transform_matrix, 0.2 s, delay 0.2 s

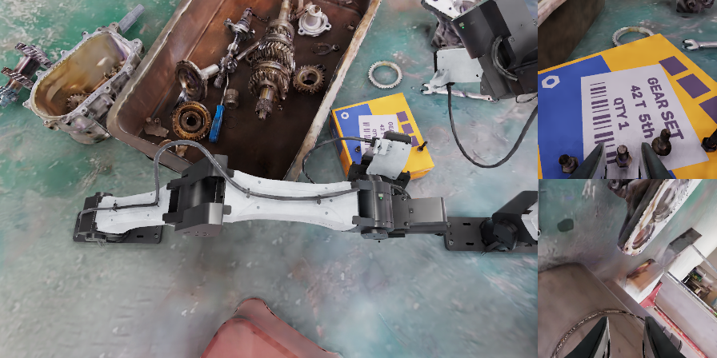R 284 -348 218, 70 -44 -57, 70 24 67, 22. L 147 -153 90, 89 -15 -44, -18 -98 -2, 22. Camera -114 6 705, 31 8 -95, 3 -100 -8
right matrix: 0.156 0.700 0.697 0.284 0.866 0.242 -0.437 -0.348 -0.474 0.672 -0.568 0.218; gripper: 0.022
left matrix: 0.424 -0.180 0.888 0.147 -0.100 -0.983 -0.152 -0.153 0.900 -0.024 -0.435 0.090; gripper: 0.022

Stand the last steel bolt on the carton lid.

right matrix: 0.155 0.699 0.698 0.284 0.867 0.242 -0.435 -0.348 -0.473 0.672 -0.569 0.218
left matrix: 0.428 -0.180 0.886 0.141 -0.089 -0.984 -0.157 -0.149 0.899 -0.012 -0.437 0.128
